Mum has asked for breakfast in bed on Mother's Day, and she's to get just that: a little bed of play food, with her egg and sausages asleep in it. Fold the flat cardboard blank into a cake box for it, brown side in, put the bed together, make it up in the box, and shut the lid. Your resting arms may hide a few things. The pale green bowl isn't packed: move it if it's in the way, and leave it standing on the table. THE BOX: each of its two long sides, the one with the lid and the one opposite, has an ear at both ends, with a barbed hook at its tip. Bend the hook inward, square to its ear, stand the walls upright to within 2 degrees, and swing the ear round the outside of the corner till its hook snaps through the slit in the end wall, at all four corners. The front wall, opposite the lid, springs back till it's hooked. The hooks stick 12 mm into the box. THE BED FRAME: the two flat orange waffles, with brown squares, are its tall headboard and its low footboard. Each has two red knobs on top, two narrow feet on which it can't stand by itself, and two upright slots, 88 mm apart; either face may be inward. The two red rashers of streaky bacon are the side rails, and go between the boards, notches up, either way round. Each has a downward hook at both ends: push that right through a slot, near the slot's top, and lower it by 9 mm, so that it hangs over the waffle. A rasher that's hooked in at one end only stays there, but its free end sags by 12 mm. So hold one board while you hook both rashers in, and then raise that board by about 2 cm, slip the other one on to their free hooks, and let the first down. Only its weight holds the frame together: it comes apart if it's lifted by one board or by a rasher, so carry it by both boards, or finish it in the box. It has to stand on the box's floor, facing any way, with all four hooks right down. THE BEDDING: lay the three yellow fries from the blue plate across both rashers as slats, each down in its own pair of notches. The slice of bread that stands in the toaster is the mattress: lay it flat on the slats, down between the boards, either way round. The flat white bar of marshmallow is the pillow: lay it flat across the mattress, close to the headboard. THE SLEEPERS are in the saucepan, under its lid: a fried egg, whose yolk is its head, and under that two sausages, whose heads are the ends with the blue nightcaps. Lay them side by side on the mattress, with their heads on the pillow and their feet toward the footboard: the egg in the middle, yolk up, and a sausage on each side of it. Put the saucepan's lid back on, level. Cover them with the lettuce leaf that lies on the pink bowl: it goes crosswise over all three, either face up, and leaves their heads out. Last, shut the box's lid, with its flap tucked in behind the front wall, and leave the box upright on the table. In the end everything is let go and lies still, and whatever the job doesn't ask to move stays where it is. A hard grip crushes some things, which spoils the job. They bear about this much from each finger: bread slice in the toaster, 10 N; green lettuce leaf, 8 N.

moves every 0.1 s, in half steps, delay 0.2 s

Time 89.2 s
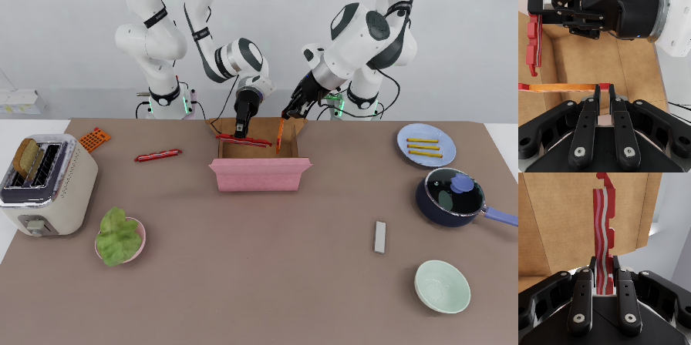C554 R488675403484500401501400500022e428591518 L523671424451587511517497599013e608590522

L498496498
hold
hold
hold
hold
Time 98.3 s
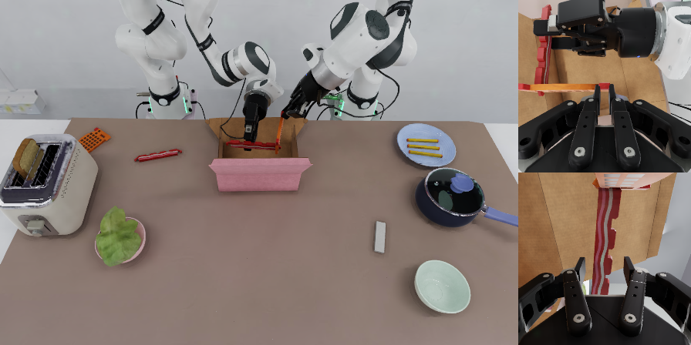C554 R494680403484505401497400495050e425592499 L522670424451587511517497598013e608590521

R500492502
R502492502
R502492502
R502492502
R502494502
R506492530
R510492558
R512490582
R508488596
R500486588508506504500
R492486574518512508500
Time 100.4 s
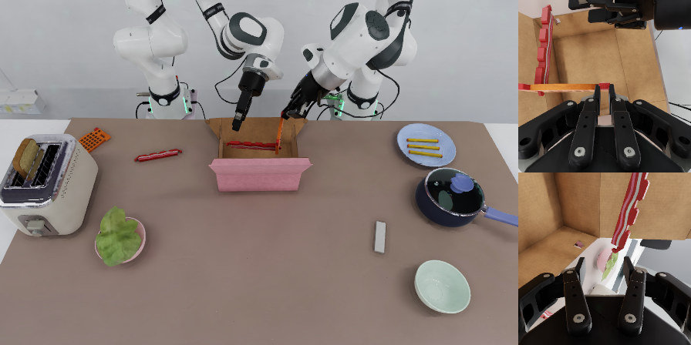C554 R482681419465550421505416445037e419592533 L522670424451587511517497599013e608590521

R420512502552496496500
R416514504552496494500
R416518508550494492500
R416522512550492490500
R442518512536492490500
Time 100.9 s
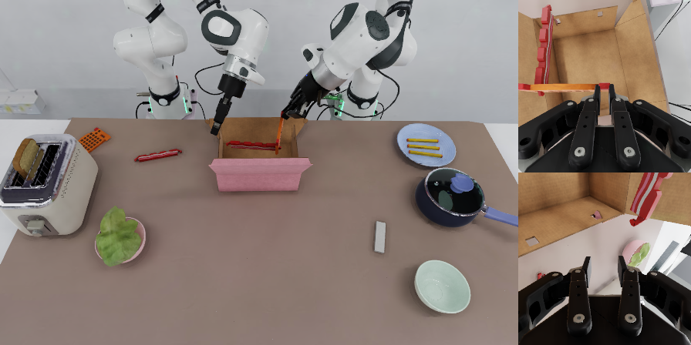C554 R465684416463573443504440420036e412591534 L522670424451587511517497599013e608590521

R444520514534490488500
R442526518536488486500
R450522518532488486500
R442526520532488484500
R440532522532488482500
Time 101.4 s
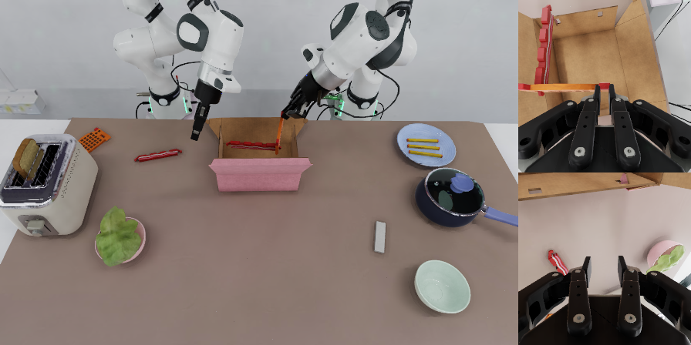C554 R451688417467586462505461408036e407591533 L522670424451587511517497599013e608590521

R446532524530488482500
R442536526528486482500
R442540528528484480500
R446540528528484478500
R448546530526484476500
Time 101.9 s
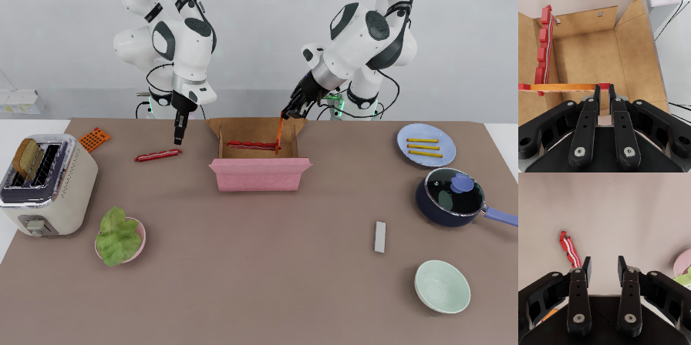C554 R438695419473594477508478403036e402591532 L522670424451587511517497599013e608590521

R452550530524484474500
R458550530522484474500
R474538524514486478500
R486534520510488478500
R496530518506488478500
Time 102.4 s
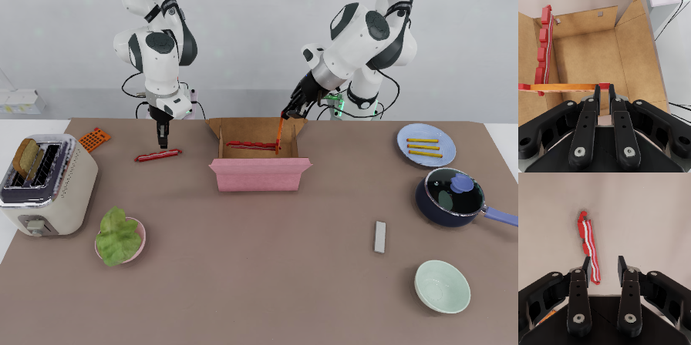C554 R424705424484599494515496401036e398591531 L522670423451587511517497599013e608590521

R498530516506488480500
R500526512504490480500
R502522510504492482500
R506518506502494484500
R506516504502494484500
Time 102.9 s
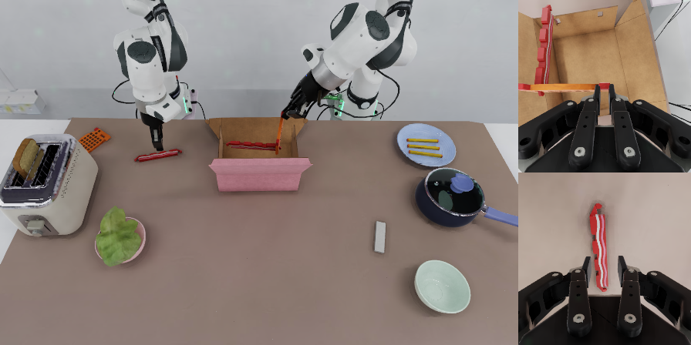C554 R420710426491600498521500402036e396591531 L522670423451587511517497599013e608590521

R508514504502494484500
R506516502502494484500
R508514502502494486500
R510510498500496488500
R514506496500498490500
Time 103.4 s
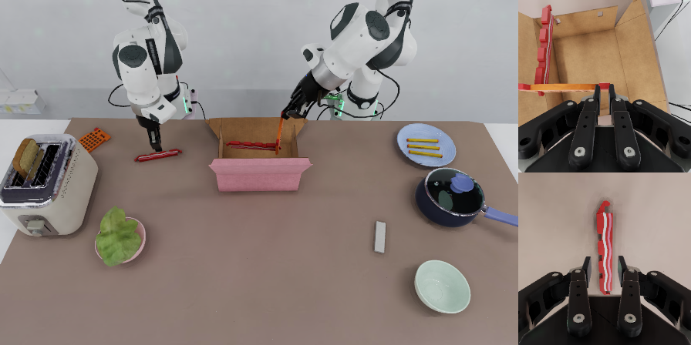C554 R418713428496600500524501403036e394591530 L522670423451587511517497599013e608590521

R516504496498498490500
R516502494498500492500
R514502494498500492500
R510502496500500494500
R506502498
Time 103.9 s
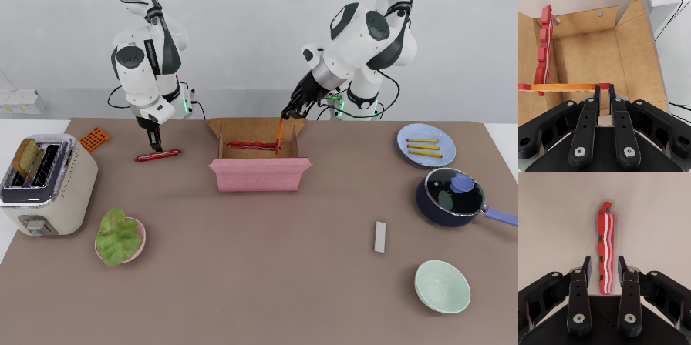C554 R419714428498600500525500403036e394591530 L522670423451587511517497599013e608590521

R504502498
hold
hold
hold
hold
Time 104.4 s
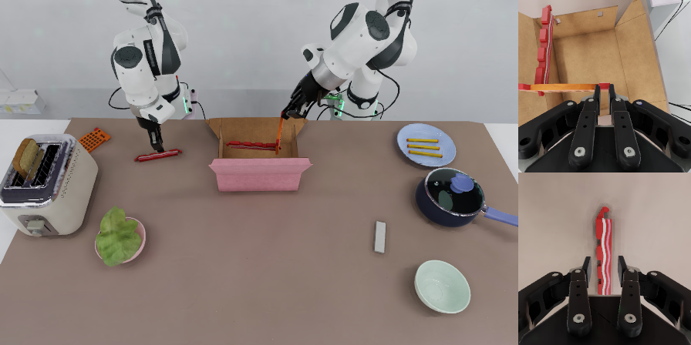C554 R420714428500600500525500403036e394591529 L522670423451587511517497599013e608590521

R498530500
R498558500
R498568502
R498566502
R498544500
R498522498
R498508496
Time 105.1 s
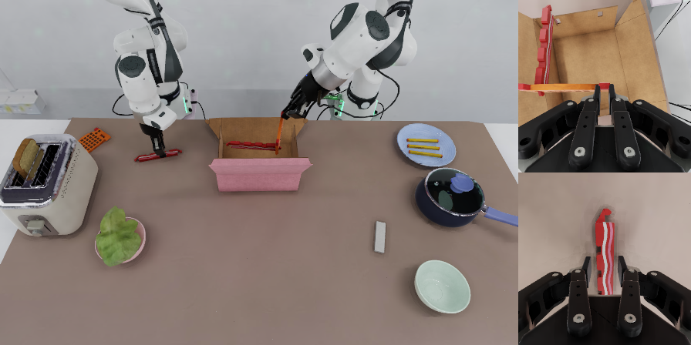C554 R420723428500600500524500403036e396590524 L522670423451587511517497599013e608590521

R500500496
R500498496
R500498496
R500498496
R500498496
R500498496500500500464
R500498496500500500464
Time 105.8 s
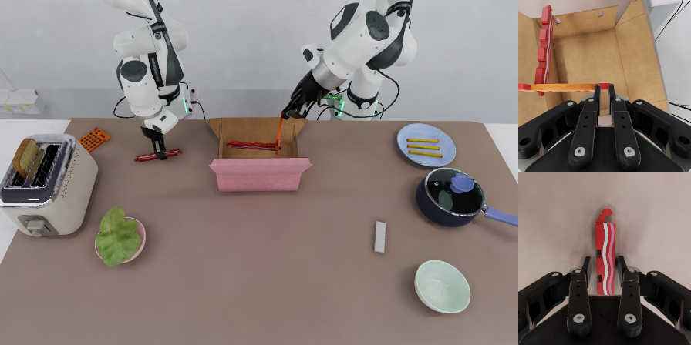C554 R420725428500600500525500403036e397590521 L522670423451587511517497599013e608590521

R500498496500500500464
R498498498500500500478
R498500498500500500478
R500500500500500500478
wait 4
R500472500502498502490
R502446500
R508430496506486514490
R516420496510474522490
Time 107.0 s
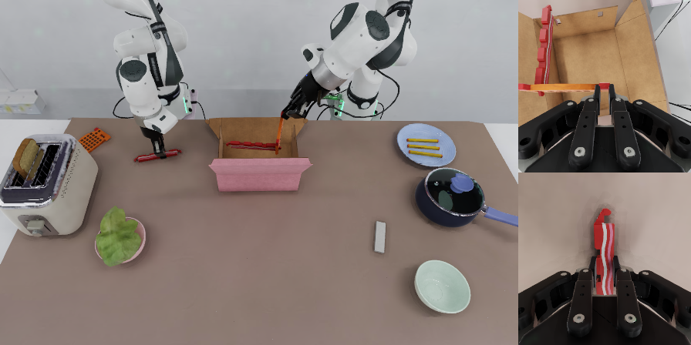C554 R420724428500600500525500403022e397590521 L522670423451587511517497599013e608590521

R524420494508466530490
R524426490506462536490
R520436488504460540490
R516444488502458542490
R516452486502458544490
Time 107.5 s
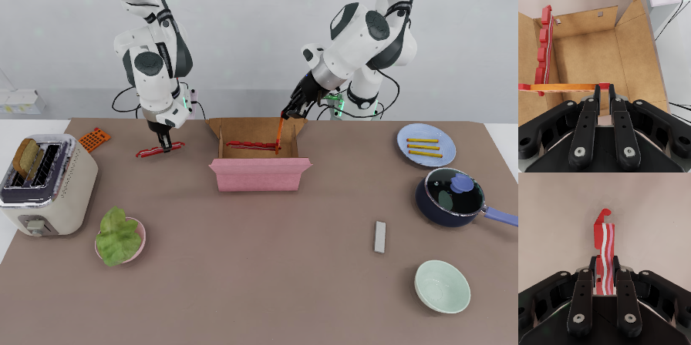C554 R427711426485599505542511410022e399590522 L522670423451587511517497599013e608590521

R518456482500458544490
R520460482500458544490
R520462482498456544490
R520462482496456544490
R520460484494456544490
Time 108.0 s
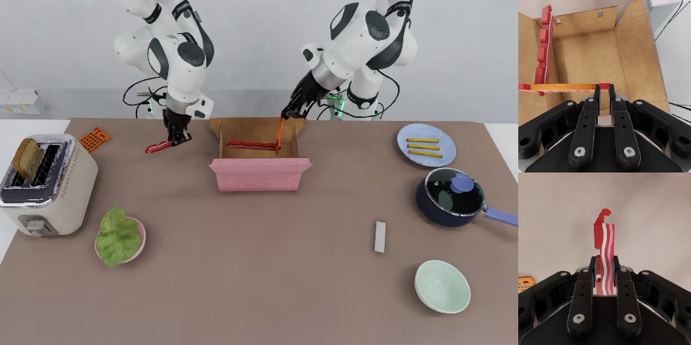C554 R434703425464593499562523425022e402589520 L522670423451587511517497599013e608590521

R522458486494458542490
R522458486492458542490
R522458486492458542490
R522458486492456542490
R524458488490456542490
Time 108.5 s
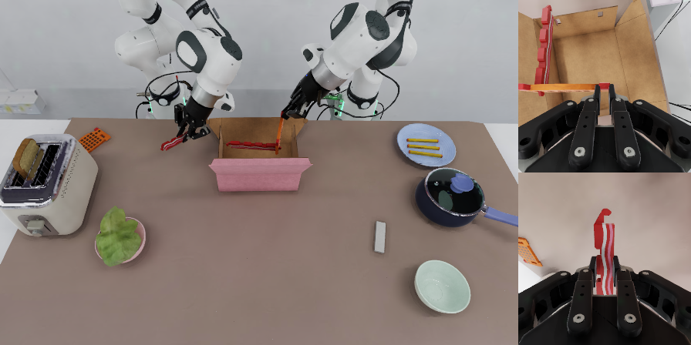C554 R442698425448584485574536444022e407589517 L522670423451587511517497599013e608590521

R526456488490456542490
R528456488488458542490
R530456486488458542490
R532456486488458542490
R534456486488458542490
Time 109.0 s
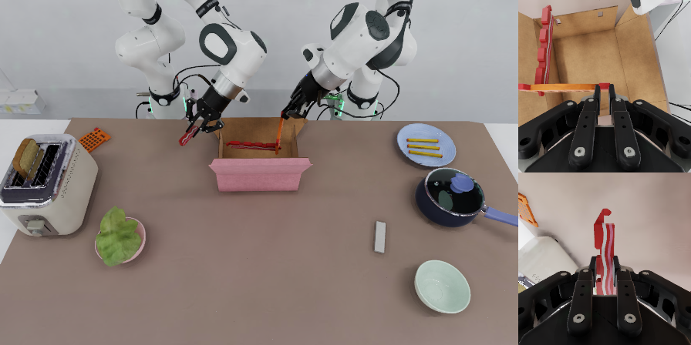C554 R449694426439572468578550463022e410589517 L522670423451587511517497599013e608590521

R536454486486458542490
R538454486486458542490
R540454488486458542490
R542454488486458540490
R546454488484458540490
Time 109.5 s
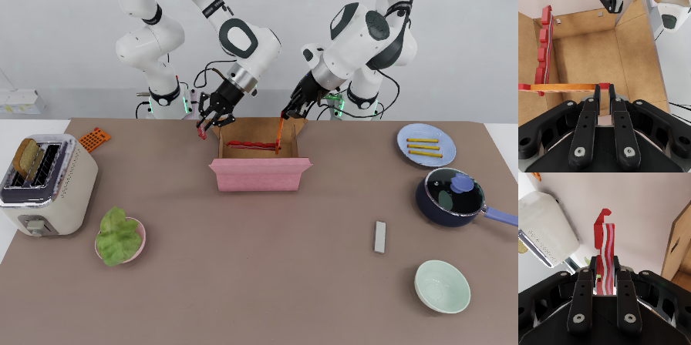C554 R459689428436556447572568484022e414589516 L522670423451587511517497599013e608590521

R546454488484458540490
R548454488484458542490
R548456488484458542490
R548460488482458540490
R548462490482458540490
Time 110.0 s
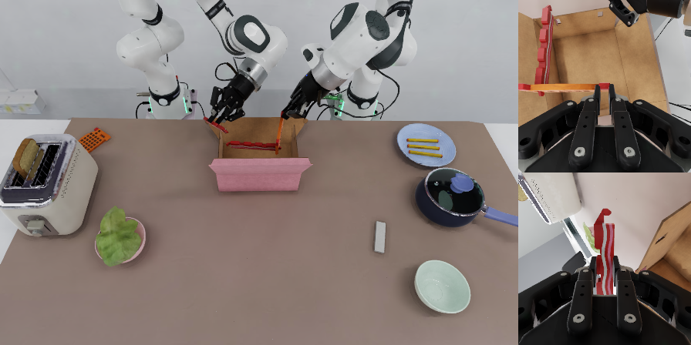C554 R469684428442540429557582500022e417589516 L522670423451587511517497599013e608590521

R548464490482458540490
R546464490482456540490
R546464490482456540490
R546464490480456540490
R544466490480458538490
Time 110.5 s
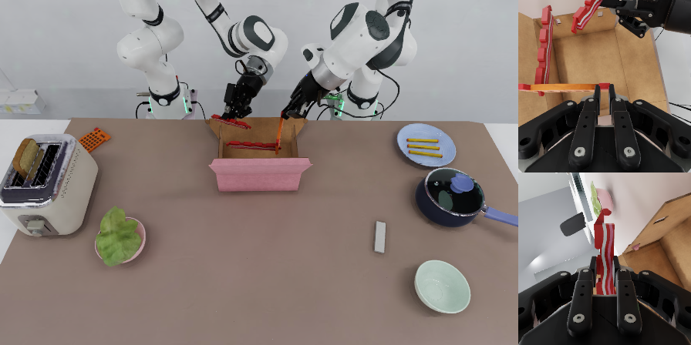C554 R479681428455525414535593508022e420590515 L522670423451587511517497599013e608590521

R540470490482462534490
R534474490484468528490
R528476488484472522490
R526480488486474518490
R524482488488476516490
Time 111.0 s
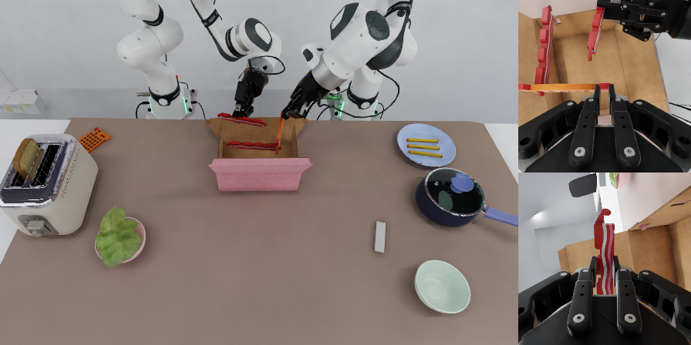C554 R487679427469513406515599509022e421590515 L522670423451587511517497599013e608590521

R524484488488476514490
R522484488488478514490
R518484490488480512490
R512486490490484508490
R508486492490488506490
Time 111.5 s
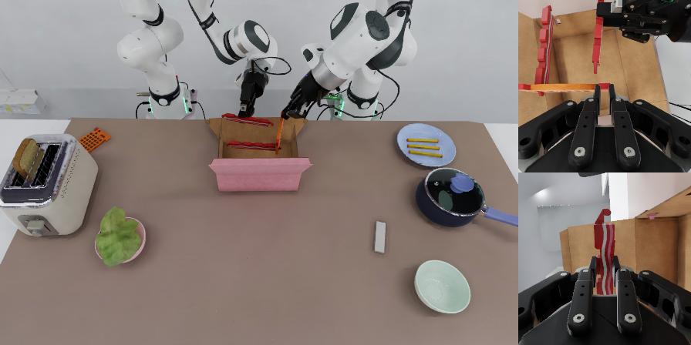C554 R491678426478508403505600507022e421590515 L522670423451587511517497599013e608590521

R506486492492490504490
R506486492492490502490
R506486492492490502490
R504484492492490502490
R500488494492492500490
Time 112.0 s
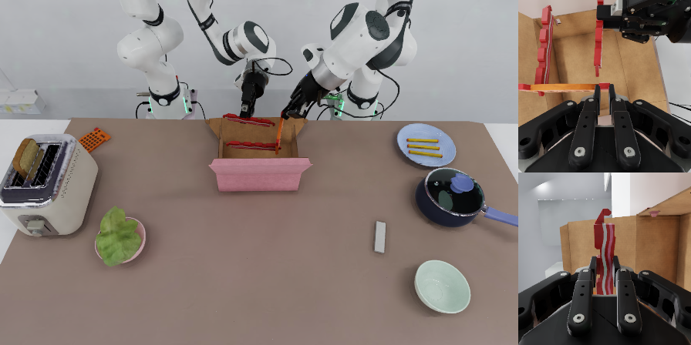C554 R492678426480507402503600507022e421590515 L522670423451587511517497599013e608590521

R496490496494496498490
R496490498
R496490500
R498492500
R496492502
